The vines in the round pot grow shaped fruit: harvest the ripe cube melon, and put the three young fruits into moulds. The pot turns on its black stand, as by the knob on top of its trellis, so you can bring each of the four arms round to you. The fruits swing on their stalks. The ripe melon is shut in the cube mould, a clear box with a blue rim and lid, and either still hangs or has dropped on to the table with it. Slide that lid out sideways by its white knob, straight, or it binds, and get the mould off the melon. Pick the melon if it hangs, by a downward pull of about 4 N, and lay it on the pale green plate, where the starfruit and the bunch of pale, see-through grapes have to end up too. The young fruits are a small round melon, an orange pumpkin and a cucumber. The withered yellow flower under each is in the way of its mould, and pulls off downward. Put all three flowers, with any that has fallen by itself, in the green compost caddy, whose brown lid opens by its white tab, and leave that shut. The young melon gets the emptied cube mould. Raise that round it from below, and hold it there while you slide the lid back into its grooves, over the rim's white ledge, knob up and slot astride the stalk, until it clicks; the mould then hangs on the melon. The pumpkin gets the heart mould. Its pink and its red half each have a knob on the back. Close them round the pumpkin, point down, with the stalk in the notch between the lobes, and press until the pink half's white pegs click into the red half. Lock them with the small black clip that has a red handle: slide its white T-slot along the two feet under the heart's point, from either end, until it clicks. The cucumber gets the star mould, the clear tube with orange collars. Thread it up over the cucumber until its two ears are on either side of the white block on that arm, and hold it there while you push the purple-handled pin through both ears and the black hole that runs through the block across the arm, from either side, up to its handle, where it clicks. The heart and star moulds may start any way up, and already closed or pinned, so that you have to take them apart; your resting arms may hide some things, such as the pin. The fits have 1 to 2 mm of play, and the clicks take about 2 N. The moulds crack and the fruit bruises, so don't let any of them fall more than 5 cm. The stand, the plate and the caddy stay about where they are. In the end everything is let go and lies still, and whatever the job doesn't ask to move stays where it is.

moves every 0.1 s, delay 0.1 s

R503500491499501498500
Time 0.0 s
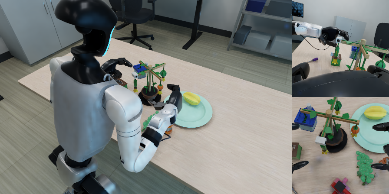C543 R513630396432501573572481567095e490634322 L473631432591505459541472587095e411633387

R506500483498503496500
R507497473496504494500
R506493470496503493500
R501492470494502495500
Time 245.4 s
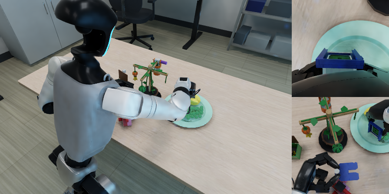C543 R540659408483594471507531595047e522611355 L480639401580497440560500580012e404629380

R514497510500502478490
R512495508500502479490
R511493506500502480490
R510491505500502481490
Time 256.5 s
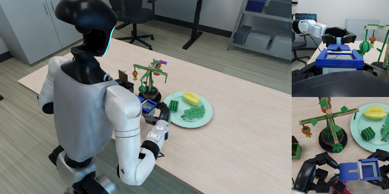C543 R500645387423497563563498577047e490628310 L480639401580497440560500580012e404629380

hold
L502499499
L504499497
L506499496
L506499495
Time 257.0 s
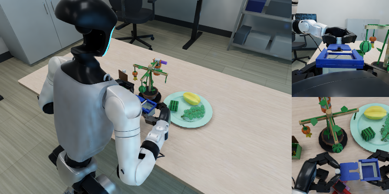C543 R500645386423496563564498577047e490628310 L481639400580496440560500580012e404630380

L506499495
L506500495
L507500495
L507500494
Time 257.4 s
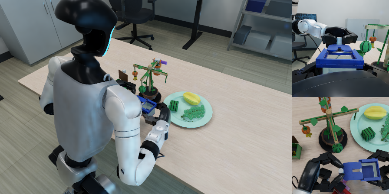C543 R500645386423496563564498577047e490628310 L483638399580496440560500580012e406630380

L505501495
L503501497
L501500498
hold
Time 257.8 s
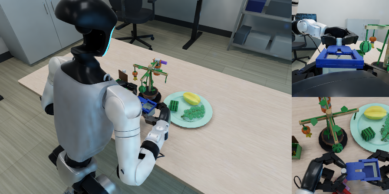C543 R500645386423496563564498577047e490628310 L484638398580497440560500580012e407631380

hold
R498504504 L499504503
R497507509 L498507507
R495513516500499500490 L495513514500499500492
R494516520501498499490 L493516519
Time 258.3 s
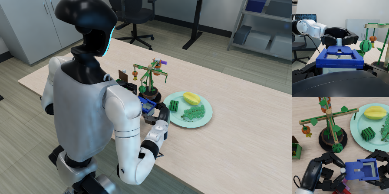C543 R499646388423496563563499577047e490629312 L484640399580497440560499580012e407631380

R492519522 L492519522500498499492
R492519522 L492519523
R492516523500498499490 L492516524500498499492
R492513524 L492513525
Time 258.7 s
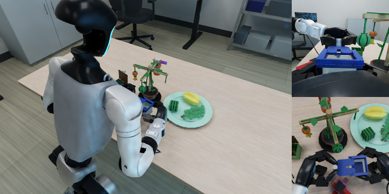C543 R497652395422496562562497578047e490632318 L482646406581496441559499581012e407631383

R493509526 L493509527501498500492
R494506526 L493505528
R495502527500499500490 L494503529
R495502525 L494501527500498500492
